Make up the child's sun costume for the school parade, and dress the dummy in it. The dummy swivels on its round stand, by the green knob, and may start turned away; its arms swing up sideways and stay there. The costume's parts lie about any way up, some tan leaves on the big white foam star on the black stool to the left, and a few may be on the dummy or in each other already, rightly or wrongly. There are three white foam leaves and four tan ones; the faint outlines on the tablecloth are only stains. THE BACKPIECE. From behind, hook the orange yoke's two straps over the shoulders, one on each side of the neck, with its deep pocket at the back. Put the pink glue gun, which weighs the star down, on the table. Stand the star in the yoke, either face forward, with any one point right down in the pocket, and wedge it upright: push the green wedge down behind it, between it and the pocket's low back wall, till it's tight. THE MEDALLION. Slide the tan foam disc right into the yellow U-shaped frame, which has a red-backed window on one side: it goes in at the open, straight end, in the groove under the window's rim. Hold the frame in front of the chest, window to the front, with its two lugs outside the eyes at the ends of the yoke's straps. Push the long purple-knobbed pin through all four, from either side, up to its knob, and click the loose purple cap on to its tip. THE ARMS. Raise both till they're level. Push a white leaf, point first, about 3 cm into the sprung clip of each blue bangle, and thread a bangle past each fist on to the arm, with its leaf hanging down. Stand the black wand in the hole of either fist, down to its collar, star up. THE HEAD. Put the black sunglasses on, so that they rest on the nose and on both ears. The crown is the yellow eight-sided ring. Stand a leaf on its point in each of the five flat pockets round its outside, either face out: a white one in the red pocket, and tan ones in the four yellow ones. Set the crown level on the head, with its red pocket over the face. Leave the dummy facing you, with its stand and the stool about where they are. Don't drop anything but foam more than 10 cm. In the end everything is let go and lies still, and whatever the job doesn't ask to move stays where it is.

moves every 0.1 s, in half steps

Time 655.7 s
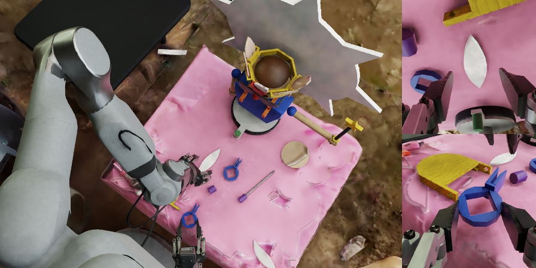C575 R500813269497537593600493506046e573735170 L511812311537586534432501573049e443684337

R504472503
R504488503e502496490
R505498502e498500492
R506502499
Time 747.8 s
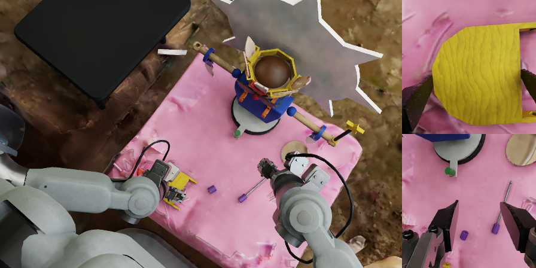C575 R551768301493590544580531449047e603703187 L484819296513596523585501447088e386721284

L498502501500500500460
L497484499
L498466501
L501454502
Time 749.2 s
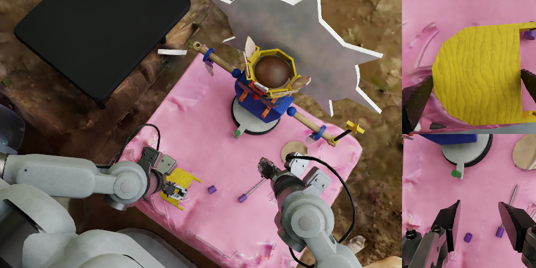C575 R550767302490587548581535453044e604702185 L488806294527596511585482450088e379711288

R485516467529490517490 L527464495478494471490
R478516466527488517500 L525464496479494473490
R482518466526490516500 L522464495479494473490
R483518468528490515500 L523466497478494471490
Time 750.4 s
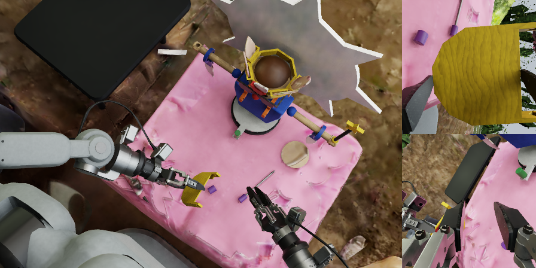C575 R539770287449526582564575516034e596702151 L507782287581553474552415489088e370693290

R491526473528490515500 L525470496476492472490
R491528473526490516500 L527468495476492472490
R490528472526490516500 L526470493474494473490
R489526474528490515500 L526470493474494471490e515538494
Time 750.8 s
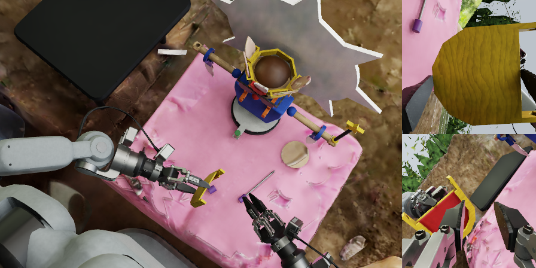C575 R536772281441501580553576538034e592711156 L513774285591529470533406506088e371700286

R489528474527490513500 L527470495475494470490e520538499
R492526477527492513500 L525472492476494472490
R500522487515496508500e468544517 L516484496485496485490
R494516505e478528509 L510494497491498491490
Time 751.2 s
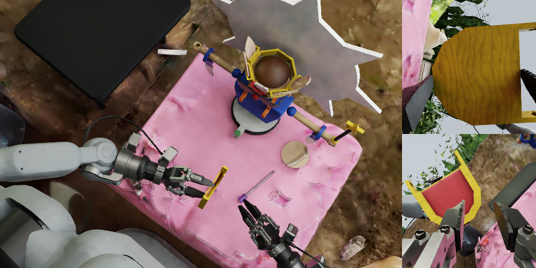C575 R534775278437485576545573552034e586722161 L517769284595511470517404520088e374706285

R488502515503500501500 L509490500493498490490e513504520
R478494518505498504500 L510490497493498490490e513502525
R481496515 L504496495495500494490
R489500513503500501500 L505496497495498494490
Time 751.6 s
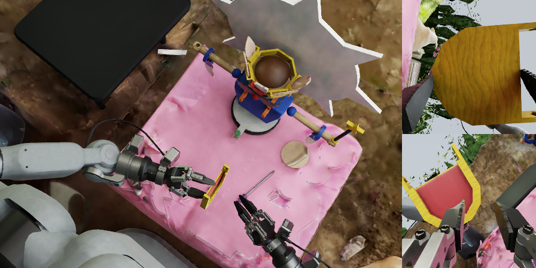C575 R531774281437482575543573554034e584724163 L518767283596504471511404525088e376707288

R489500510 L505496497495498496490
R489498510 L505496497495500496490e509496522
R491498509503498501500 L504494500495500496490e512494528
R489496510 L502498499498500496490
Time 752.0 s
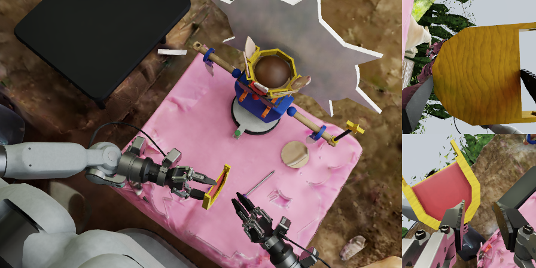C575 R529774282436481575543572555034e583725164 L519766283596500471509404527088e378708290

R491500509 L502498499498500496490
R496502505
R496502502 Le506498511
Le503496510
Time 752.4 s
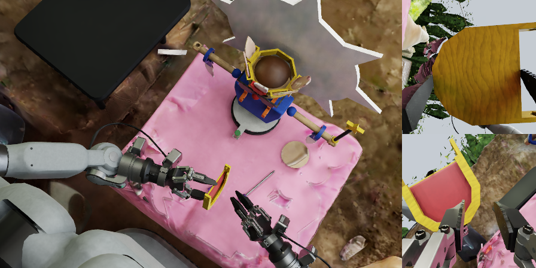C575 R528774283436480574542572555034e583726165 L520765283596499471507404528088e378708290

hold
hold
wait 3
R489498510
R480496517
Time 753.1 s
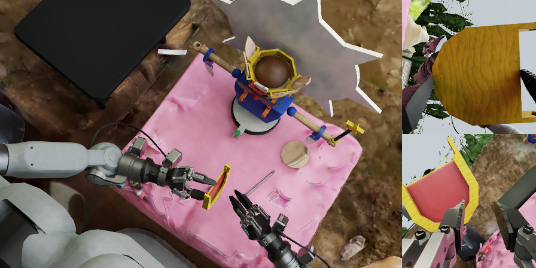C575 R528774284436481575543572555034e583726165 L519765283596499471507404528088e379708291

R478490518
R481490515
R486492512
R487492509
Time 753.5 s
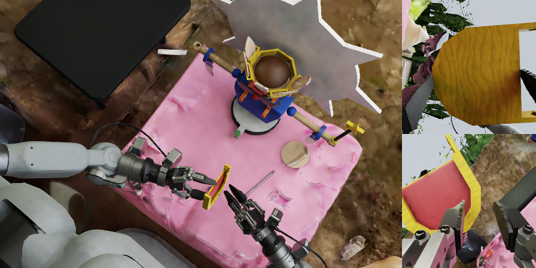C575 R524773287436481575543572555034e582728167 L519765283596499471507404528088e379708291

R490494507
R490494507
R491494509
R491494509
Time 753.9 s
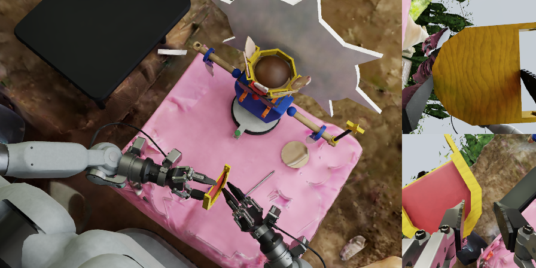C575 R523773289436481575543572555034e582728168 L519765283596499471507404528088e379708291

R490494507
R493496504502500499466
R496496502502500499466
R498498501500500500477
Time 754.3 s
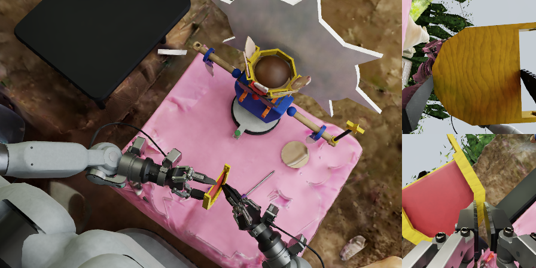C575 R521772289436481574543571556011e581728168 L519766283596499471507404528088e378708291

R501500502500502500489
R503500501500502500489
R502498499500500500489
hold
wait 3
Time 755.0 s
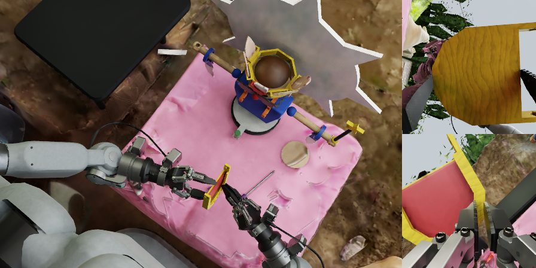C575 R521772289436481574543571556011e582728168 L519766283596499471507404528088e379708291

L502498499500500500514
L502498499500500500514
L502498499500500500512
L500502500500498500505
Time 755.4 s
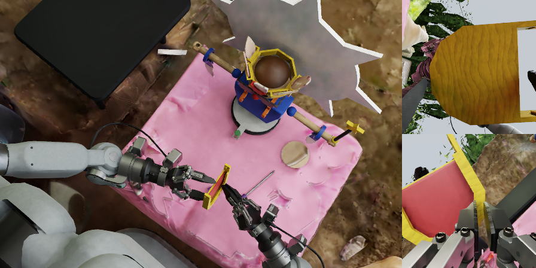C575 R522772289436481574543571556011e582728168 L520765283596498471507404528100e378708291

hold
hold
hold
L475502508
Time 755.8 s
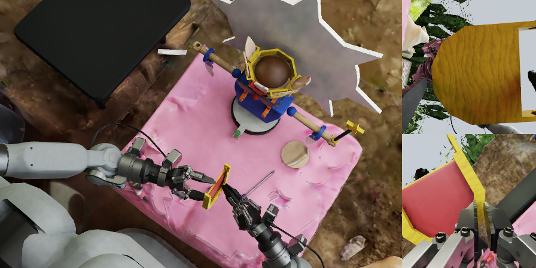C575 R522772289436481574543571556011e582728168 L519765283596498472506404529100e378707291

L450502517
L433510528505502506500
L433510535511502508500
L437506535513502507500
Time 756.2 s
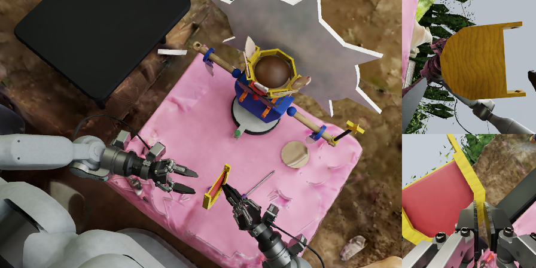C575 R522772289436481574543571556011e582728168 L507765288596501471509403525100e375697294

R498510510491502491490 L440508540518502509500e490434532
R498520517484506481490 L442508548526504511500e494426537
R496510513486504482490 L451508541524504512500
R490508512487502484490 L453506540522504511500
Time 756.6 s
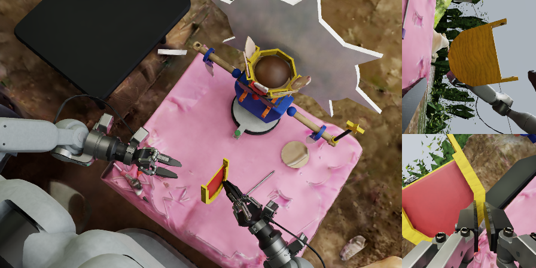C575 R522775292438494578552571547011e585725166 L498766295595511470515402511100e373686299

R492514515485502481490 L448504543524504512500
R493510513486502482490 L454502542523504510500
R494510514486502482490 L453502540523504510500
R492516515485502481490 L449504545526504511500
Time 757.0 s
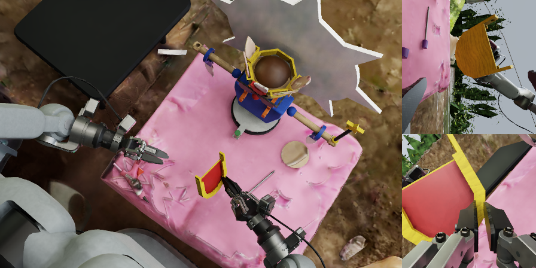C575 R522780296441514579564568536011e588721164 L487767304592524470523403492100e373673303

R491508514487502484490e503494494 L453504540522504511500
R491508514486502482490e502496495 L453504540522504511500
R496514518484504479490 L445504547527504513500
R494510514487502484490 L450504542524502512500
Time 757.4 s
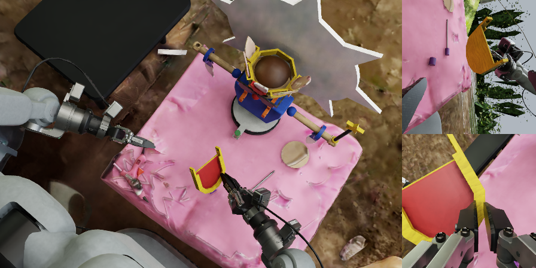C575 R522784298445529578573562528011e589719164 L479767311590534473529407477100e375662306

R493506517487502484490 L451506539522504511500
R495518516483504480490 L445508542523504513500
R490508516489502483490 L450506542522504511500
R487508518485502481490 L472504519511502508500
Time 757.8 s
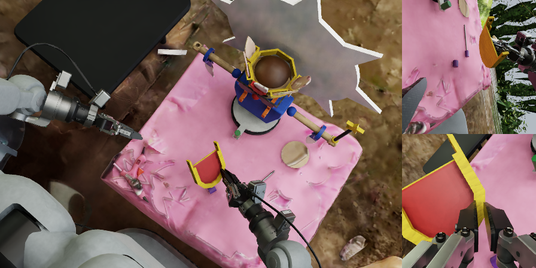C575 R522787302452543576581555520011e590719166 L470768319586545477535414462100e377653308

R491520521480504474490 L489504506
R487512527480504474490 L496502502
R487516527480504474490e481532546
R488516529480504474490e477536555
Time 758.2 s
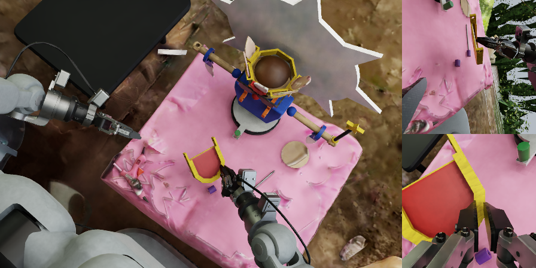C575 R522793305466564568591540508011e589722174 L469768320586546477535415461100e378652308

R491516530480506474490
R491518530479506473490
R491518530479504473490
R492520529479504473490e480512601
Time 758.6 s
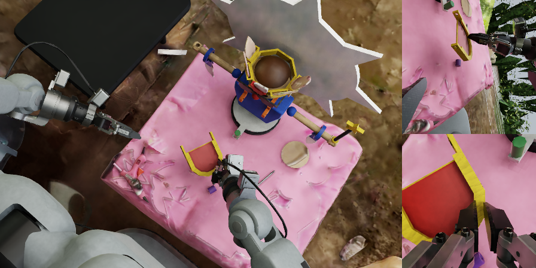C575 R521798310485581556598520497011e582730190 L468768320586546477536415461100e378652308

R497524529479506473490e482504609
R499532528479504473490
R497538524481504476490
R498532514487502484490e483492567
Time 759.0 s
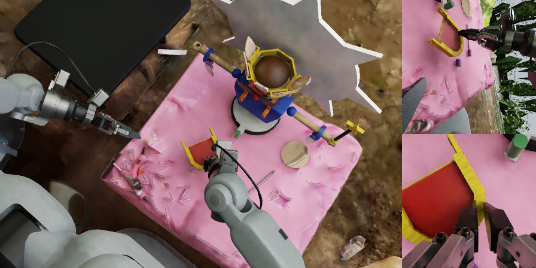C575 R521804315501589545600503492011e577732207 L468768320585547477536415461100e378651308

R499528507495500494490e508478545
R509526504
R503526501
R500522500e512478528
